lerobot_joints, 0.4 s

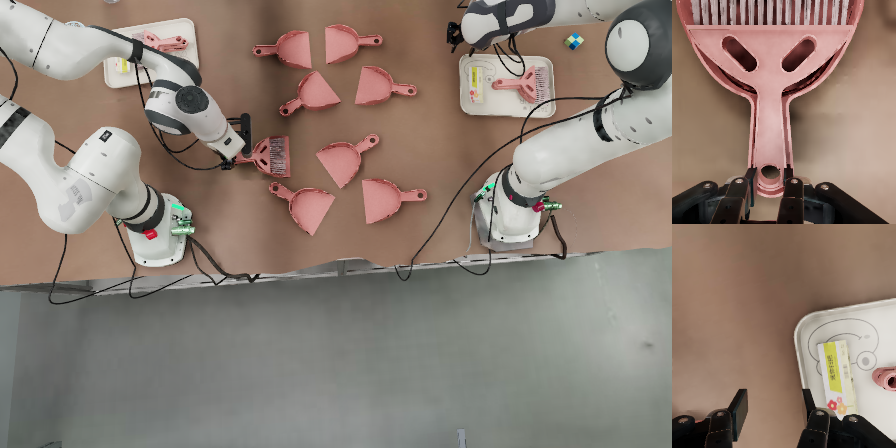R joints 17 -7 -2 -153 -2 151 33, 419 -414 130, 7 1 -100, -27 -96 -3, 50. L joints 56 48 -81 -168 88 133 -18, 170 307 16, 0 0 -100, -100 -1 0, 24. Camera -315 8 1161, 22 -1 -98, -7 -100 -1
{"right_j1.pos": 16.8, "right_j2.pos": -6.7, "right_j3.pos": -1.9, "right_j4.pos": -153.0, "right_j5.pos": -1.7, "right_j6.pos": 150.8, "right_j7.pos": 32.7, "right_grip.pos": 57, "left_j1.pos": 55.8, "left_j2.pos": 47.7, "left_j3.pos": -80.6, "left_j4.pos": -168.0, "left_j5.pos": 88.3, "left_j6.pos": 133.4, "left_j7.pos": -18.0, "left_grip.pos": 27}

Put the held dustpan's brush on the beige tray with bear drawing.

{"right_j1.pos": 25.0, "right_j2.pos": 6.2, "right_j3.pos": 5.4, "right_j4.pos": -142.3, "right_j5.pos": 4.3, "right_j6.pos": 160.4, "right_j7.pos": 58.4, "right_grip.pos": 57, "left_j1.pos": 55.8, "left_j2.pos": 47.7, "left_j3.pos": -80.6, "left_j4.pos": -168.0, "left_j5.pos": 88.3, "left_j6.pos": 133.4, "left_j7.pos": -18.0, "left_grip.pos": 0}
